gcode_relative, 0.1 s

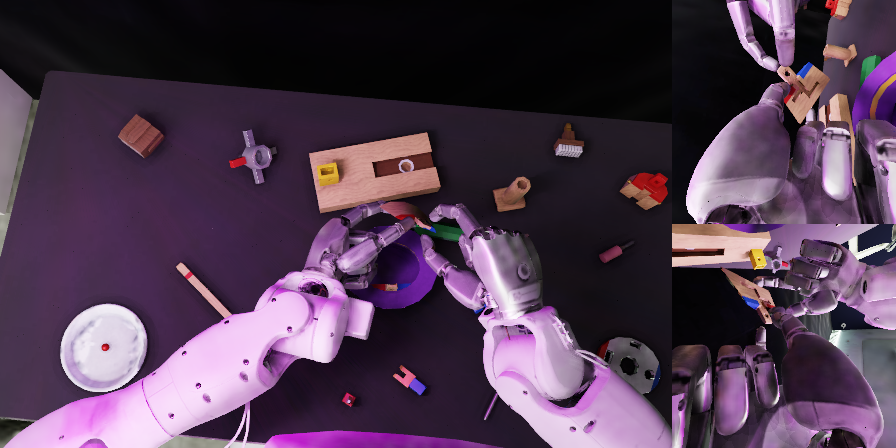R 447 -56 187, 48 72 -51, -87 29 -41, 20, tips -44 -81 197, -42 -109 197, -24 -78 97, -4 -79 90, 16 -86 80. L 466 -17 148, 46 -89 -4, 48 29 -83, 47, tips -48 73 197, -48 132 197, -24 82 99, -5 83 92, 16 87 82. Camera 238 50 953, 26 3 -97, 11 -99 0

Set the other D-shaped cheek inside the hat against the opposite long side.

T1 G91 G1 X0.8 Y0.9 Z-0.7 A0.0 B0.0 C0.0 S19.2
T2 G91 G1 X0.0 Y0.0 Z0.0 A0.0 B0.0 C0.0 S0.0
